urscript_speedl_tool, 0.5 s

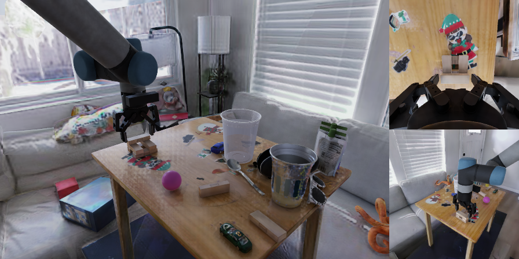R -189 340 752, 0 100 1, -82 0 -57, 85. Camera 388, -1 39 92, 100 2 0

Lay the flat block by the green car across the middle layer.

speedl(in_tool([0.001, 0.000, -0.056, 0.00, -0.13, 0.02]), a=5)
rq_move(120)
